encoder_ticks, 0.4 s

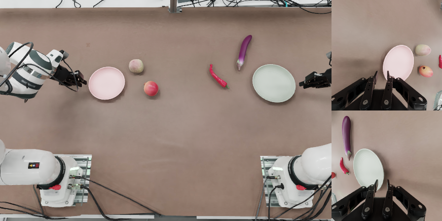R joints -5 16 -25 -136 45 128 -55, 417 -662 71, 6 49 -87, -18 -85 -49, 33. L joints 2 9 1 -146 -50 145 37, 437 477 71, 6 -43 -90, 15 -89 43, 33. Camera -44 29 1042, 32 1 -95, 0 -100 -1
1995,2225,1767,499,2557,3507,1427,33,2067,2151,2063,382,1474,3699,2465,33

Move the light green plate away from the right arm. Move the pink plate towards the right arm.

1996,2221,1769,498,2579,3515,1413,33,2066,2147,2060,381,1460,3702,2479,33
